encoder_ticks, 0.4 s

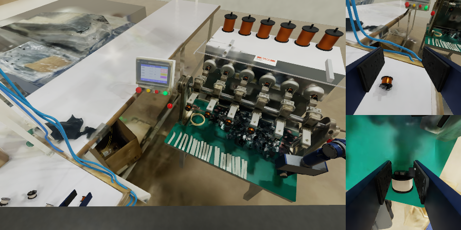R joints -83 33 63 -88 54 65 26, 424 -521 50, 14 -2 -99, -21 -98 -1, 30. L joints -13 -91 102 -131 25 -13 -15, 280 341 216, 91 -20 -37, -17 -98 9, 55. Torso joints 646. Base. Camera 119 -2 849, 65 1 -76, 0 -100 -2
1100,2419,2768,1049,2659,2791,2341,30,1895,1008,3206,562,2327,1899,1880,55,646,0,0,2048

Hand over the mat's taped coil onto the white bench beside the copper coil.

1063,2334,2781,826,2694,2870,2556,17,1784,1079,3393,528,2321,2078,1807,56,646,0,0,2047
